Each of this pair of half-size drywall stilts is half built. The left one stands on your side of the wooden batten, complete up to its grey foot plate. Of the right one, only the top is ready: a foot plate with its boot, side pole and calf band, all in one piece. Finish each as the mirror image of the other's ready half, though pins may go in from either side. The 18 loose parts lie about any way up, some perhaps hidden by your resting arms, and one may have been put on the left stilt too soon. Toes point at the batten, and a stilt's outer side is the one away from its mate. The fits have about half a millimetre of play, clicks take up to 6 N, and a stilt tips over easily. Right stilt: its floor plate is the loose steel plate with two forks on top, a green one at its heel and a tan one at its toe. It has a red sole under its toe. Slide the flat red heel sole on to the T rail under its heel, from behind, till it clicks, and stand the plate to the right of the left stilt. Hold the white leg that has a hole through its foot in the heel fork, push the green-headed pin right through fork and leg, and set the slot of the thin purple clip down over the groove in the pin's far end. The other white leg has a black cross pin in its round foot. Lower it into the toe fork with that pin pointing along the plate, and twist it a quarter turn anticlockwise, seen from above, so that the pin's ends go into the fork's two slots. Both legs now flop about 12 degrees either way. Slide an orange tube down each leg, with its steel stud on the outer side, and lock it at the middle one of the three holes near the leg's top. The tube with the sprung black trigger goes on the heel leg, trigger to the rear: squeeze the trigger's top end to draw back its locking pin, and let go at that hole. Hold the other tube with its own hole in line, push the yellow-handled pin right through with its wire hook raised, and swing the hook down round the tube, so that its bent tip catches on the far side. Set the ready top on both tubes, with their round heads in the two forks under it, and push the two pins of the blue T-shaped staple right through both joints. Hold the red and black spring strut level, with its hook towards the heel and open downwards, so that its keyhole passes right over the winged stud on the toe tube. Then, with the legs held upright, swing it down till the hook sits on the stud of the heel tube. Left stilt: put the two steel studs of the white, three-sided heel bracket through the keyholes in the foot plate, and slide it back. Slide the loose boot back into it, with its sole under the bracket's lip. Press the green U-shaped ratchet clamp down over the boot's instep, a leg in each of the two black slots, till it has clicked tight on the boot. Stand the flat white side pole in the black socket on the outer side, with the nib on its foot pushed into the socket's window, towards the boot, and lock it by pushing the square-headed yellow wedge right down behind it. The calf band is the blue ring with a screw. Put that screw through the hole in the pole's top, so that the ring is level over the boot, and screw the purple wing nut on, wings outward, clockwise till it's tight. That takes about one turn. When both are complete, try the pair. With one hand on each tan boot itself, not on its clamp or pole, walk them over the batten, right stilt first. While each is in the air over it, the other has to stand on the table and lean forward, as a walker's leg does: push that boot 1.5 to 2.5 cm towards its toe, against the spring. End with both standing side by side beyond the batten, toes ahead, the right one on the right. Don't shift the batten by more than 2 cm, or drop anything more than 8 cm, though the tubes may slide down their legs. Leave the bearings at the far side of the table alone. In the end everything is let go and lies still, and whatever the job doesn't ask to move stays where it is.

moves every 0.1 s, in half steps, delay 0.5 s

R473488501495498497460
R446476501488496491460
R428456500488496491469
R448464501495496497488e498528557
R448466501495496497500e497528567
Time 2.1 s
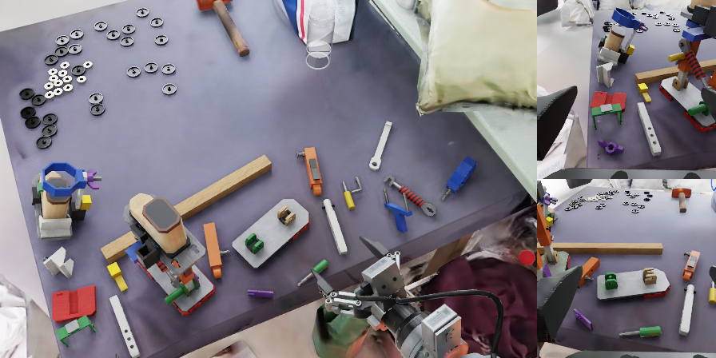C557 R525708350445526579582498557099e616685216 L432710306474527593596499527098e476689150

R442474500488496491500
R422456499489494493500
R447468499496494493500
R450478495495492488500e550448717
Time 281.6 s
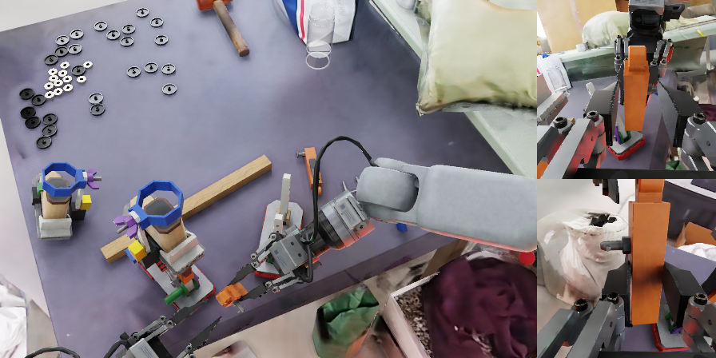C557 R484715332418536456445471578026e615647325 L479706324575495566565523428034e407675193

L516500517
L515496514
L510498511e516520504
L510500511e518522502
L512498511
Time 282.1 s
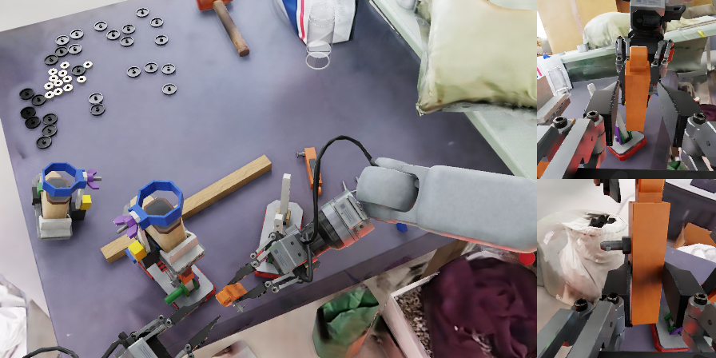C557 R484715332418536456445471578026e615648324 L479706325575495566565523428034e408676192

L510500511
L509500513
L509498513
L508500510e516516502
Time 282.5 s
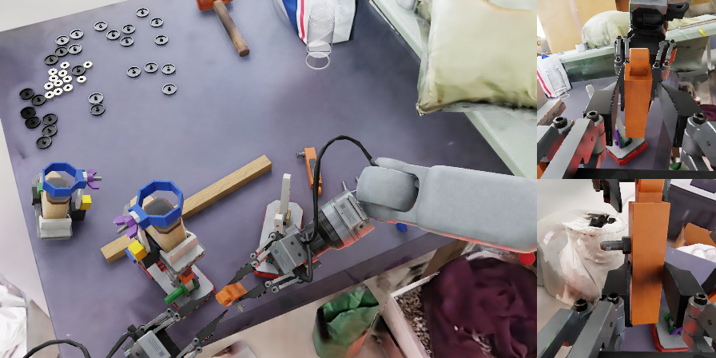C557 R484715332418536456445471578026e615648324 L482705327575495566565523428034e410679194

L503500505500500500476e513514499
L500500502500500498476
L498502501500500500483
L498502501500498500488
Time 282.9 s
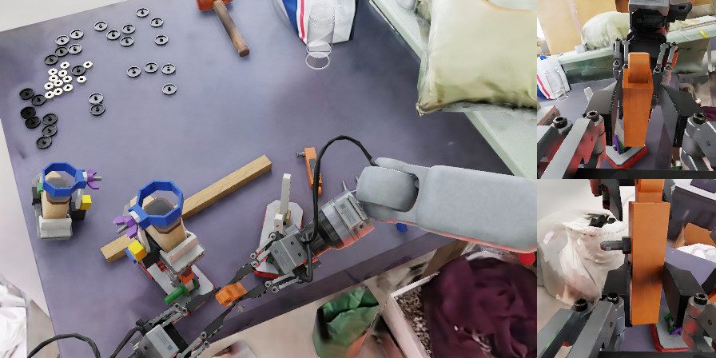C557 R484715332418536456445471578026e615648324 L485705329575495566565523428034e412682195

L498500501500498500488
L496500501500500500488
hold
hold
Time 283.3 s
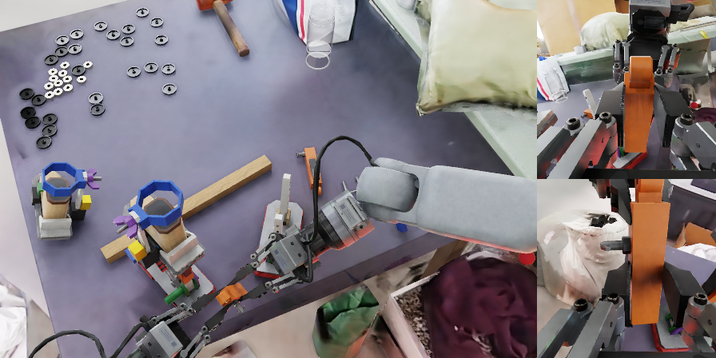C557 R484715332418536456445471578025e615648324 L486705330575494566565523428023e414684195

hold
hold
R500500500498500500514
R500500500498500500512
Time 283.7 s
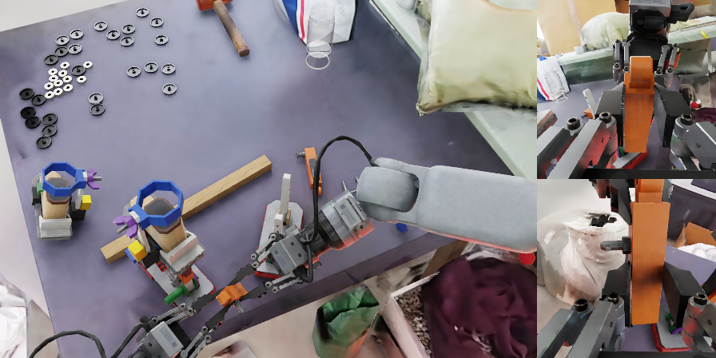C557 R484715332418536456445471578025e615648324 L486705330575494566565523428023e414684195

R500502500500500500510
hold
hold
R501502496
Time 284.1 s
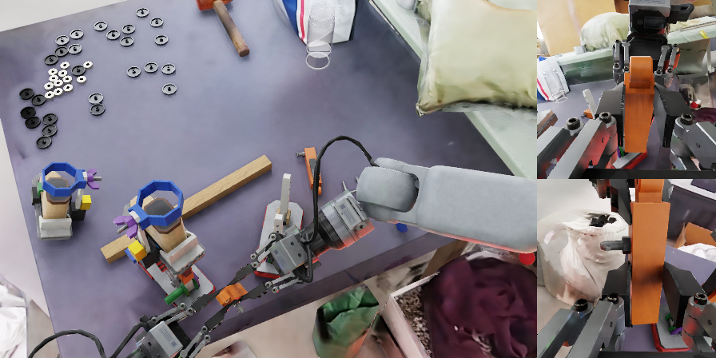C557 R484715332418536456445471578026e615648324 L486705330575494566565523428023e414684195

R501502496
R514496503
R524490510
R528490513
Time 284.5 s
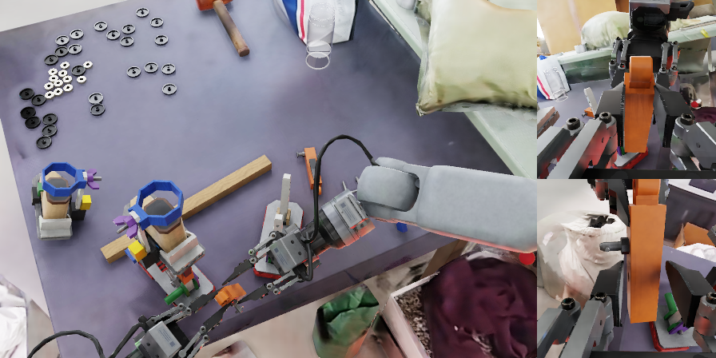C557 R484715332417536456446471579036e615648324 L485706330575495566565523428023e414684195

R516492508
R513494507
R513494507
R514494510e511508490
R515494508e511510488
R513496507
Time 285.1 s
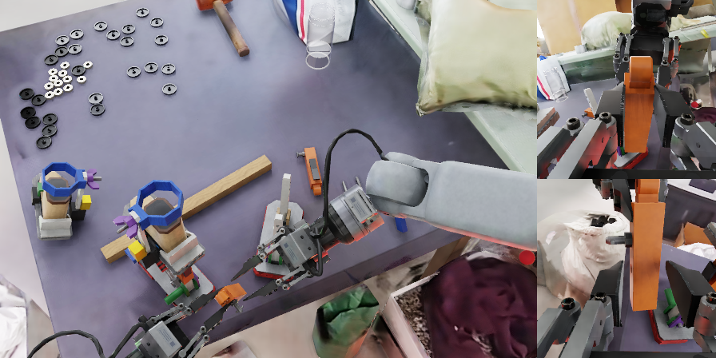C557 R488713334418536456446471579036e617646323 L485705330575494566565523428023e414684195

R513496505
R512498503
R508500502
hold
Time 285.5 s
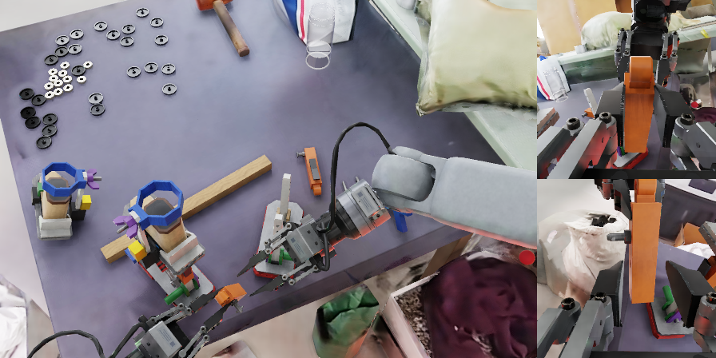C557 R490712335418536456445471579036e619646322 L485705330575494566565523428023e414684195

hold
hold
hold
hold
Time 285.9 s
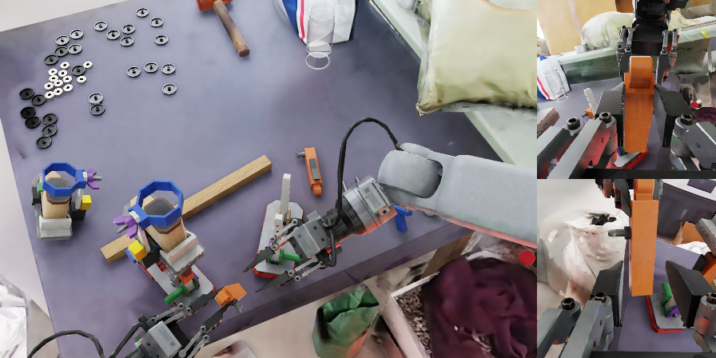C557 R492711337418536456446471579036e621646321 L485705330575494566565523428023e414684195

hold
R513510516498516500500
R527520534496534499500
R539532535495538495500
R536532530495536497500
R534530529497536497500
R536534528495538497500
R534532527495538497500
R535534525495536497500
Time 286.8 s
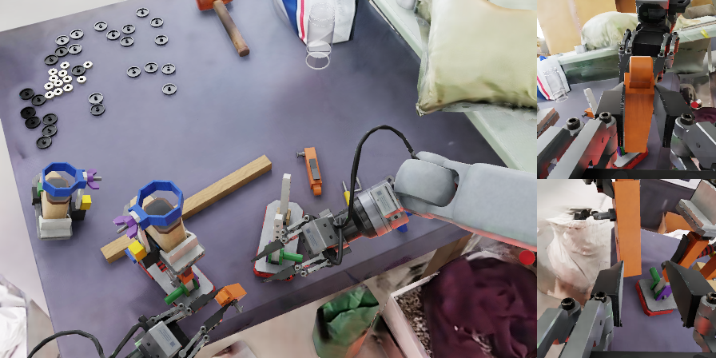C557 R496713343412536470459472587036e626645318 L485705330575494566565523428023e414684195

R534532527495536497500e526498470
R536532528495538497500e524500471
R533526531496538499500
R533526531496538499500
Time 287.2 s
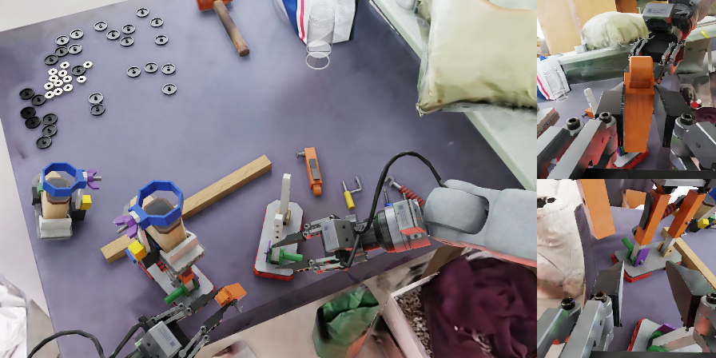C557 R502719351407537495485475595036e634642311 L485705330575494566565523428023e414684195

R533530531495538497500
R534532527495536497500
R532532527494536499500
R534534527495538497500
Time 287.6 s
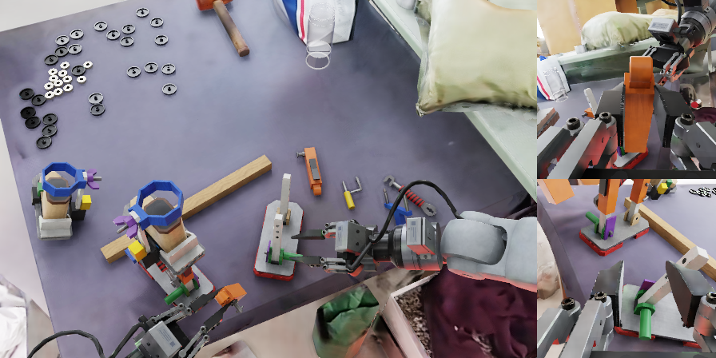C557 R510725359410539520511477597036e639642306 L485705330575494566565523428023e414684195

R532532527495536497500
R529530526494536499500
R531532531496538499500
R529530530496536499500
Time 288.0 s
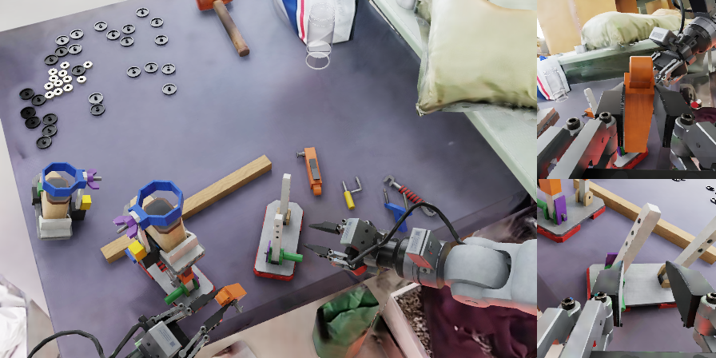C557 R517729368419540544538479590036e640642304 L485705330575494566565523428023e414684195

R529530530495536497500
R530528535497538497500e483544496
R530528535496538499500e479550495
R534530536496538499500
